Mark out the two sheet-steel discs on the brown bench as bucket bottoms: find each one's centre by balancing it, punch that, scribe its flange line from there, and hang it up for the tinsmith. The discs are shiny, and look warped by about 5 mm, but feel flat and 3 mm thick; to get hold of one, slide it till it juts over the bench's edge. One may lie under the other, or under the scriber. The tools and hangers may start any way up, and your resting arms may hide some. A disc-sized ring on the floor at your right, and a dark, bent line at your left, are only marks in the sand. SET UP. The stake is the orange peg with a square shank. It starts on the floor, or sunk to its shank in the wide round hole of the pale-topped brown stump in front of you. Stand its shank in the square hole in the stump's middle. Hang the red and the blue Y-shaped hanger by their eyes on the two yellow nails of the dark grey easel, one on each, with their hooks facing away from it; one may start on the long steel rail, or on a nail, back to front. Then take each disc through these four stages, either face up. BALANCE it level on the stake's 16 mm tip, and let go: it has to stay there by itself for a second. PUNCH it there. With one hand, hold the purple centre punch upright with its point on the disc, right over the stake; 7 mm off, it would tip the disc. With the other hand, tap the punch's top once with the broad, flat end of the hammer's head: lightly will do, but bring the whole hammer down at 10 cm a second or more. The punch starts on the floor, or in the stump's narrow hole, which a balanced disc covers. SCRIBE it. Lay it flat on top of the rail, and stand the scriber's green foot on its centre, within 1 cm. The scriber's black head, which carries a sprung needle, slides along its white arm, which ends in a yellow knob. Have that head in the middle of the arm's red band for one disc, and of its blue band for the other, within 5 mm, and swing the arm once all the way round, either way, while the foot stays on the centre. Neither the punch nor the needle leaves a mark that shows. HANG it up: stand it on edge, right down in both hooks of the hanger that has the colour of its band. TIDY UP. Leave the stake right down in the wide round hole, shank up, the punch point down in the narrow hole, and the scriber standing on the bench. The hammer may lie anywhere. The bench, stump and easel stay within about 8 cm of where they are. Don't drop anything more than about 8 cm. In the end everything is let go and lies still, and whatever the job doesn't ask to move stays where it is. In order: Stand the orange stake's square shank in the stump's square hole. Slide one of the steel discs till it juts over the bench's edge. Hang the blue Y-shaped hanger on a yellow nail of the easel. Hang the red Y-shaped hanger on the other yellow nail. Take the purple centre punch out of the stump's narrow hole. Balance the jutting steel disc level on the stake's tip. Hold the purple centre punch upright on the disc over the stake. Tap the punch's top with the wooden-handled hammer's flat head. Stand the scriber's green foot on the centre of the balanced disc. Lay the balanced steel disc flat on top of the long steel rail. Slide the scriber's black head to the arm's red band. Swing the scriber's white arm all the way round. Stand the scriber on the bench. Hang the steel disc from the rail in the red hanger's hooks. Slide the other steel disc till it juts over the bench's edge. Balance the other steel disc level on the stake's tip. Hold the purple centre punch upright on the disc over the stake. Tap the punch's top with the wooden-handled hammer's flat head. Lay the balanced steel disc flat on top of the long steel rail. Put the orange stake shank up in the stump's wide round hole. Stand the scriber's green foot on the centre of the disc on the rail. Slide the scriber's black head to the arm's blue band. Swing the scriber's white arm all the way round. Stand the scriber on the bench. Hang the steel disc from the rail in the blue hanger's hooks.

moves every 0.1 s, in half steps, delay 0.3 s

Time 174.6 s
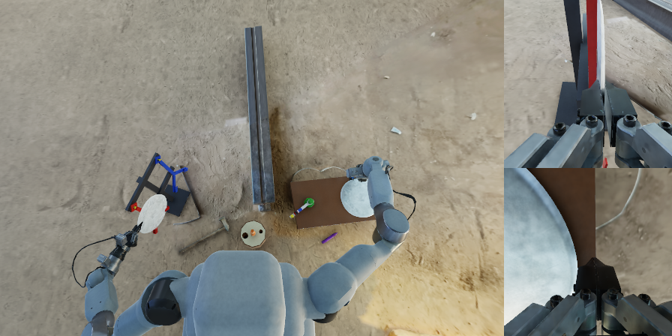C569 R639835370513597521490480597000e611718276 L354820303536528589593488466003e375737191

L498510504
L500514502
L502516500e516520503
L502516500e518522503
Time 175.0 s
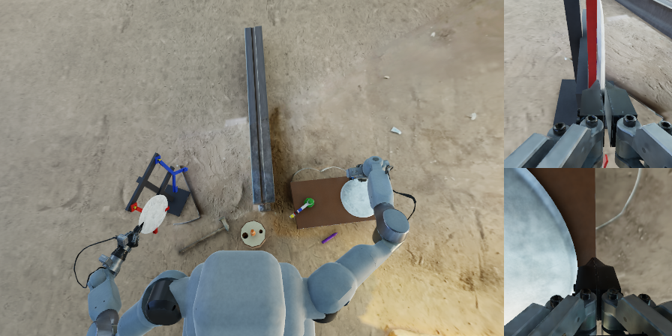C569 R639835370513597521490480597000e611718276 L353822303536527589593488467003e377741192

L498514502
L496512504
L500512502
L502516500
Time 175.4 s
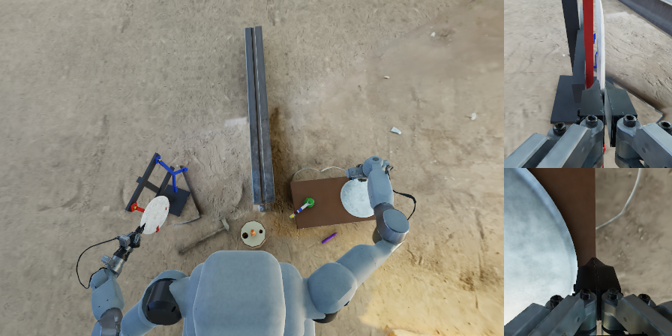C569 R639835370513597521490480597000e611718276 L354825303536528589593487467003e379744193

L500500500
L500500500500500500498
hold
hold
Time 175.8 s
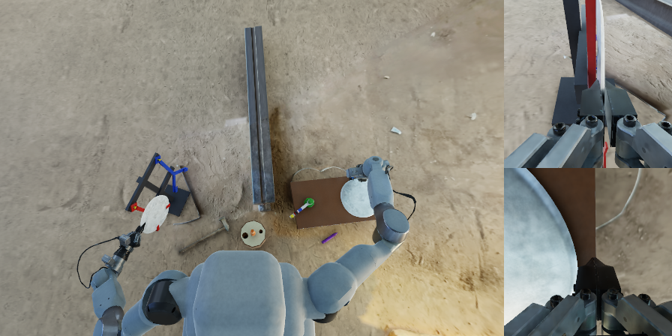C569 R639835370513597521490480597000e611718276 L354825304536526590593488466003e379745195

hold
hold
R502504498
R504508494
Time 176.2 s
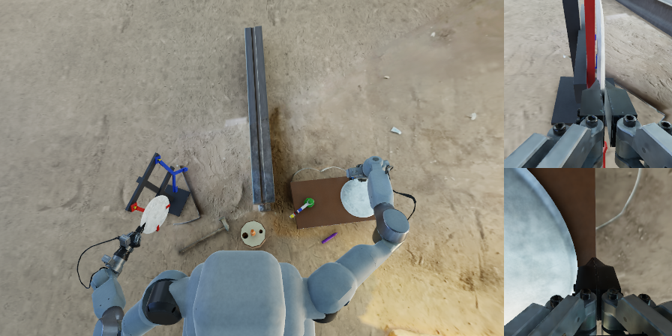C569 R639835370513597521490480597000e611718276 L354825304536526590593488466003e379745194

R504506494
R502506496
R500506500
R498510502
R498510504
R500510502
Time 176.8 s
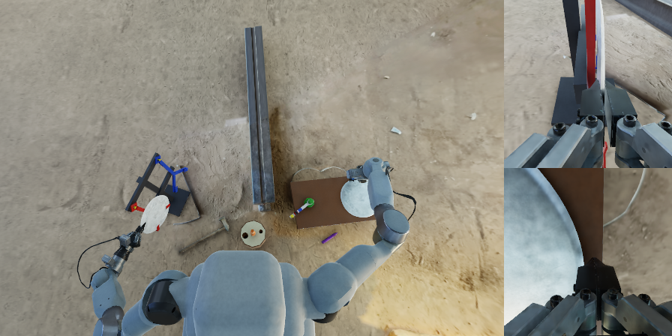C569 R639836369513597521490480597000e611719276 L354825304536526590593488466003e379745195

R500510500
R498510500
R500500500
R500500500
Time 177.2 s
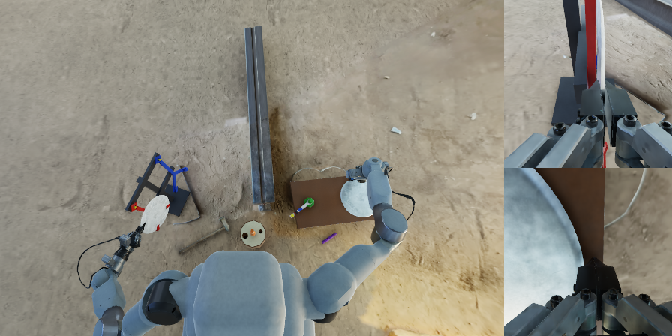C569 R639837369513597521490480597000e610720277 L354825304536526590593488466003e379745195

R500500500
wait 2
R498500494
R495500488
R497506476
R500510470
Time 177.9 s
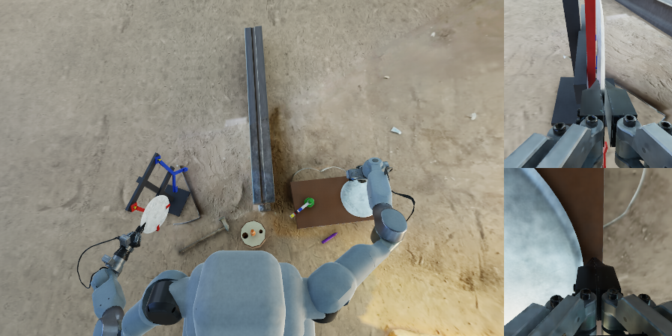C569 R639837369513597521490480597000e610720276 L354825304536526590593488466003e379745195

R500510462
R499508458
R499508456
R499508458
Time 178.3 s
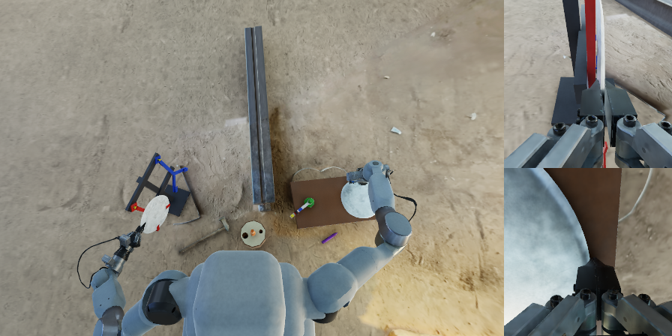C569 R640837365514597522490479597000e614718272 L354825304536526590593488466003e379745195

R499508458
R498508462
R498512470
R497514482
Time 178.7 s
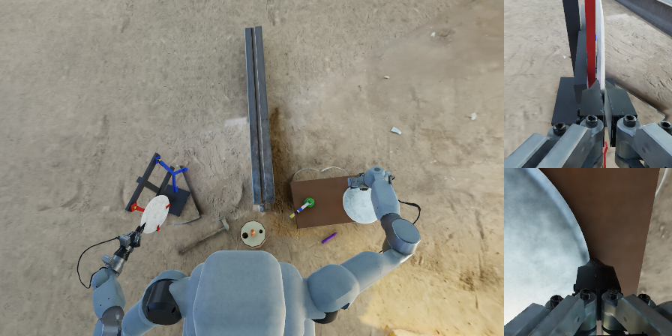C569 R640838358514597522490479597000e617716266 L354825304536526590593488466003e379745195

R497512480
R499510476
R498508472
R498508472
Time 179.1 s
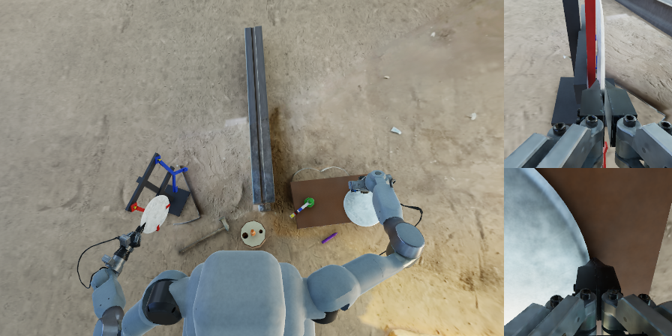C569 R641838356514596523490478597000e619715263 L354825304536526590593488466003e379745195

R498508472
R499508476
R497506484
R497506488
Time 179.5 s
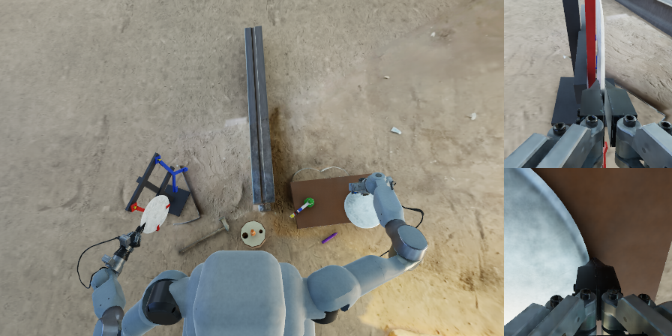C569 R641838352514596523490479597000e620714261 L354825304536526590593488466003e379745195

R497506490
R497506490
R500500500500500500500
hold
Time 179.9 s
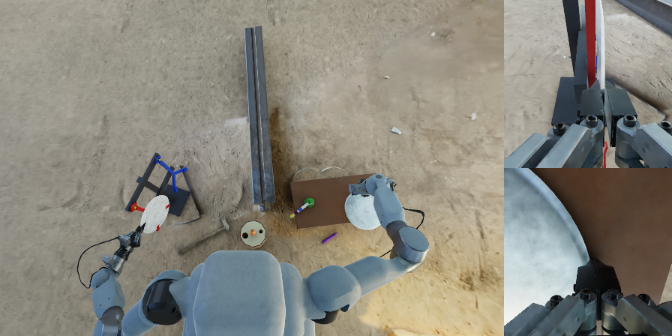C569 R641838351514596522490479597000e621713260 L354825304536526590593488466003e379745195

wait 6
R500490502 L500500500500500500518
R500478506 L500500500500500500518
R494454502504500502500 L500500500500500500514
R488436501510498501500
R472438462526494504530 L495496488
R452448429539490508530 L491494477
R445464391535490508524 L483486447e510494475
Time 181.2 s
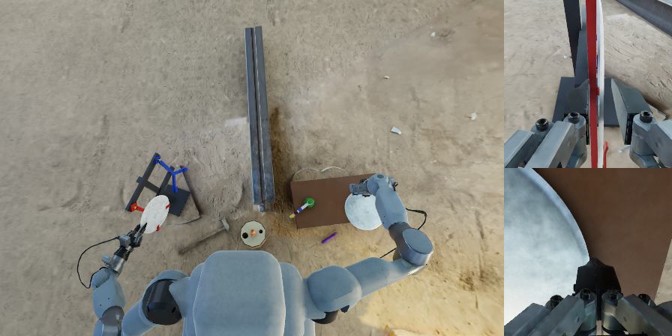C569 R641831349514596523490478597000e624708253 L354825304536526590593488466019e380745194

R437470396535490508508 L477480427e512488465
R448474407532492506500 L501480424
R462480408528496502500 L532480430
R473482422528500500500 L575496453494510506500
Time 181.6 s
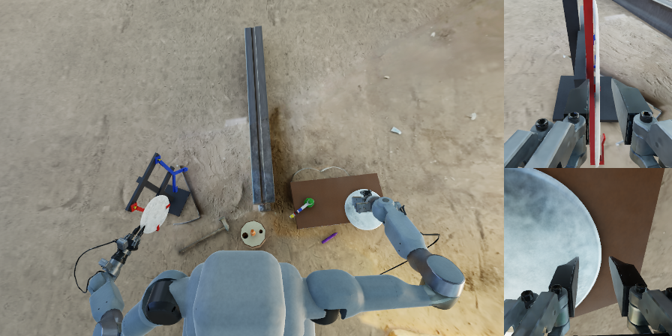C569 R633821335508586551486450586029e629693234 L352823296536526589593488466019e381743190

R481486425528502498500 L599510476489518513500
R494488432528506494500 L621522505485526517540e518478461
R500492436526508492500 L633538514481530521540e514486475
R506492441525510490500 L632534524483530523535
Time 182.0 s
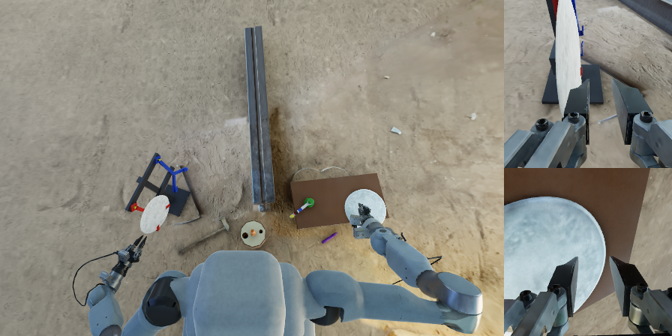C569 R629817321507574567485434574029e629684226 L360823286538531587593490463019e384738181

R511494445525514490500 L634534526483532521516
R515496445527514490500 L636538522481534521507
R517498447527514488500 L636538522479534521500
R525502444527516486500 L636534526481534521500
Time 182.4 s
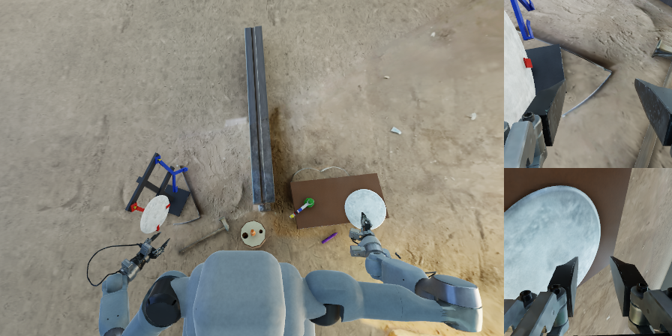C569 R631814309519556581486420558029e629686228 L387833289548552571583499444063e384735177

R523500448529516486500 L638534528483534521500
R515518453532514492500 L636534528483532521500
R511532459534510498500e478616499 L634532528483530519500
R502556474534506506500e468626444 L614524525485526517500
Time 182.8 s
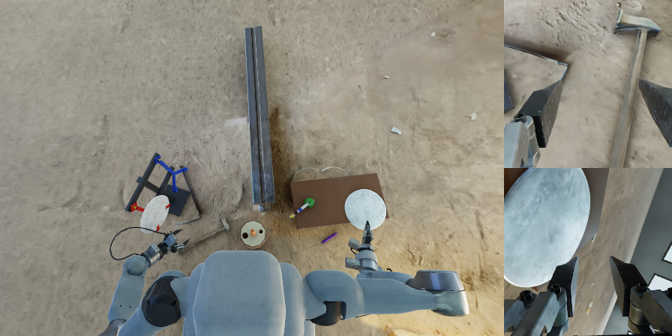C569 R635812298533535588485410541029e628699232 L411843291551571549568502427065e381736183

R509570479535508512500 L595520520489522513500
R507578488535506516500 L565512514493516508500
R511586487533506518500 L545508509494510504500
R512568495527502512500 L522502505
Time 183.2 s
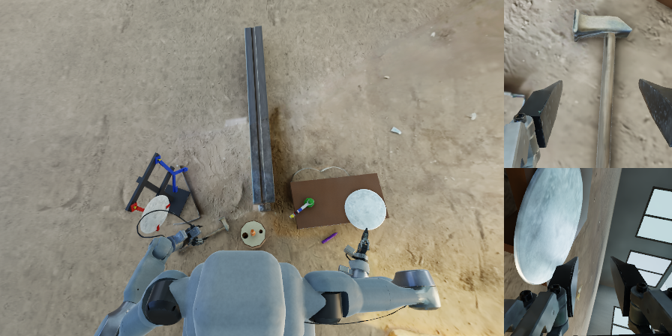C569 R634820294536517592490403522029e624719231 L430850295548582533555501417065e379743192

R512548501522502507500 L512498501
R516528501514502503500 L504498498
R514516501508502502500 L504498498
R512502505 L504498498
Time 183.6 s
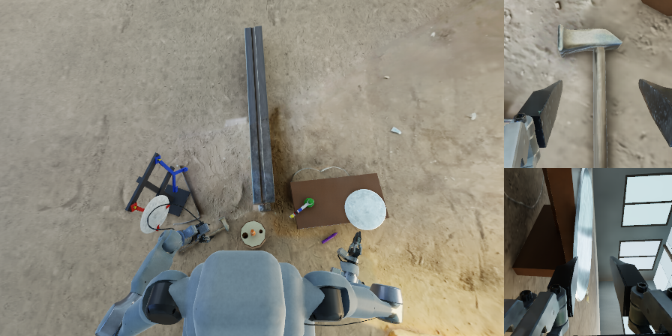C569 R632836293535503594505400502029e610743219 L437852297546584527550500413065e379747199

R506496506e489508491 L504500498
R504494504e495502488
R508496500
R504496502
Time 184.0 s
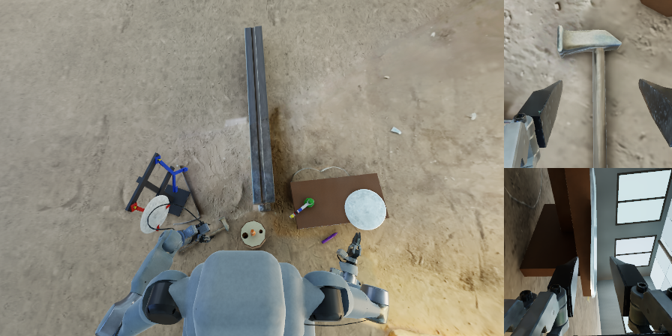C569 R633840293535500594506400497029e603751217 L438852297547584527550500413065e379747199

R502496502
R502496502
hold
hold
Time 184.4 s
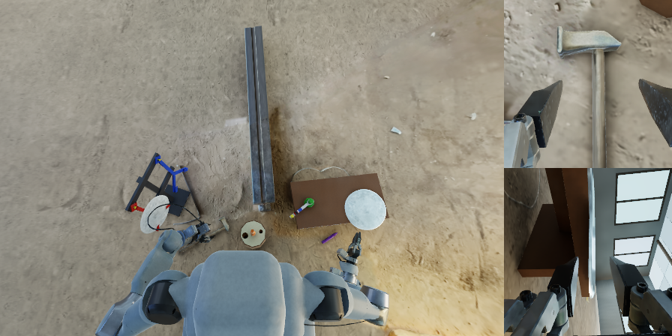C569 R634840293536499593506400497029e602751216 L438852297547584527550500413065e379747198

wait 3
R502500506
R503500512
R508500526
R512498537e492508498
R517496541e490508497
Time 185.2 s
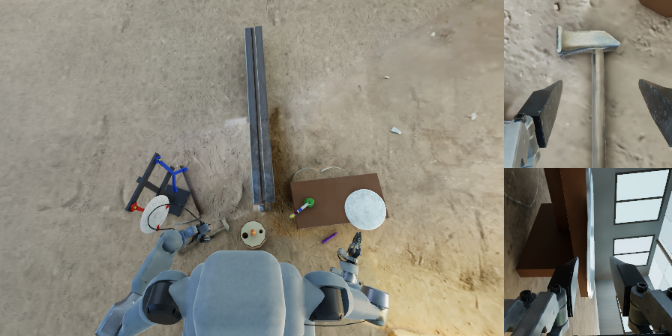C569 R634840293536499593506400497029e602751216 L438852296547584527550500413065e379747198

R524496535
R518498527
R512498527
R507500518
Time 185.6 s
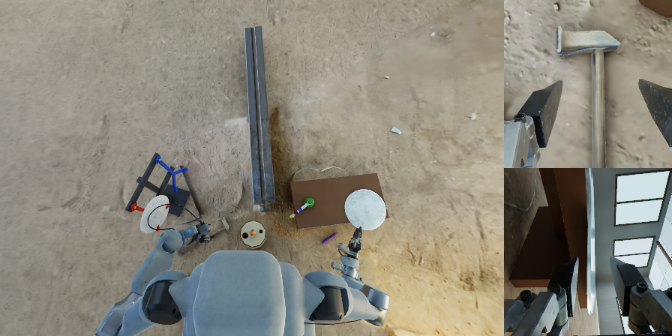C569 R636839300536499593506400497029e602752217 L438852296547584527550500413065e379747198

R505498512e489508491
R502500506500500500470e489508489
R508500498502504500470
R502502498500502500480
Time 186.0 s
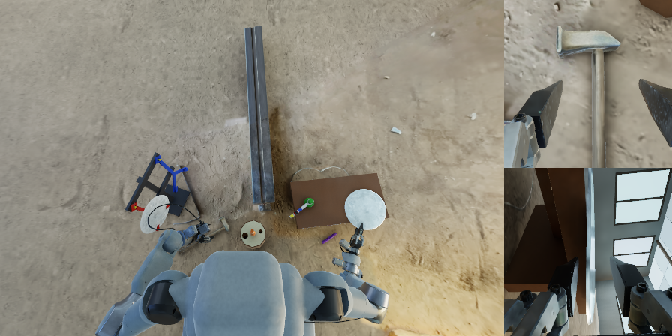C569 R637839304535499594506400497029e601752218 L438852296547584527550500413065e379747198

hold
hold
hold
hold
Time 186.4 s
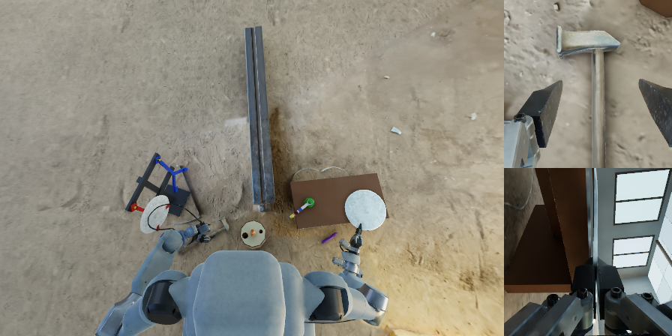C569 R638839304536499593506400496003e600753216 L438852296547584527550500413065e379747198

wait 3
R500486502
R500474500
R486444499502494500498
R470426496502490500498
R429420490502476500498e547428457
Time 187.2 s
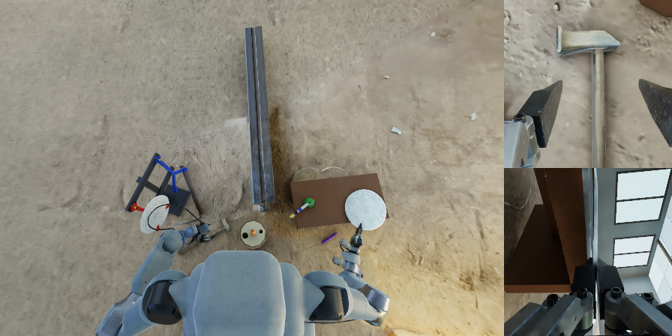C569 R638837305536499593505400497003e604749215 L438852296547584527550500413065e379747198

R389426485502464502498e537432458
R378432475502460502498
R380428479502460500498
R377430480500460498498
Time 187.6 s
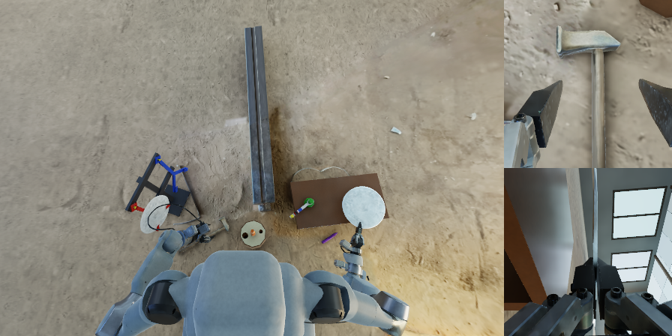C569 R628825304524498597505400497003e612738211 L438852296547584527550500413065e379747198

R372430478500458500498e527436490
R372434478502458502498e521444489
R380438477502460500498
R377448480502458498498
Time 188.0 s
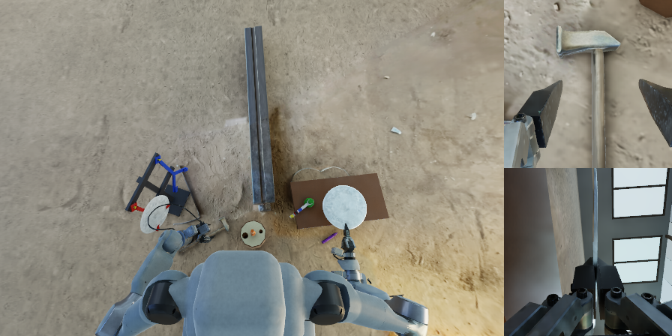C569 R604811300495498600504400498003e619725209 L438852296547584527550500413065e379747198

R372458478502456500498
R370474478500456500498e506486504
R371480482502456500498e502496500
R371488482502458500498
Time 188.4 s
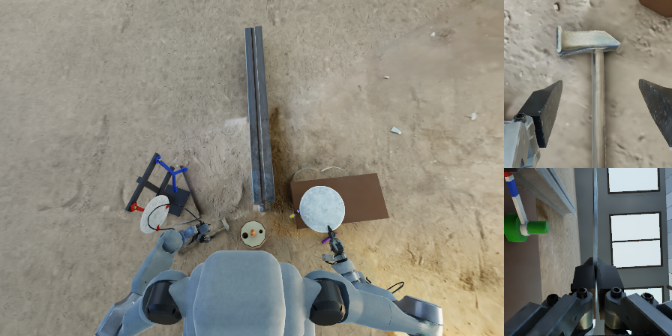C569 R579800295465498594503400499003e623715211 L438852296547584527550500413065e379747198

R367498482502456500498
R365506480502454500498
R367510482504456500498
R367512484504456502498e478558505
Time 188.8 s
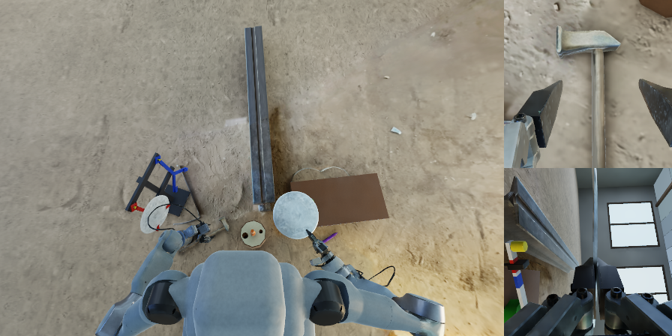C569 R549799289434500575501400501003e623716213 L438852296547584527550500413065e379747198

R365510484502454502498
R393520491502464500498
R418528495504474500498
R456538499502486500498
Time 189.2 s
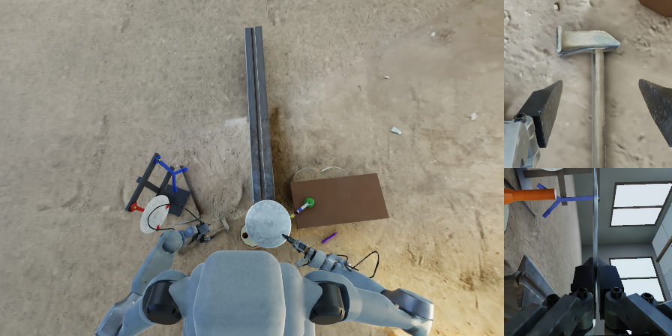C569 R521803284413500549500400501003e620726215 L438852296547584527550500413065e379747198

R486540503
R502530502
R500520500
R498506500
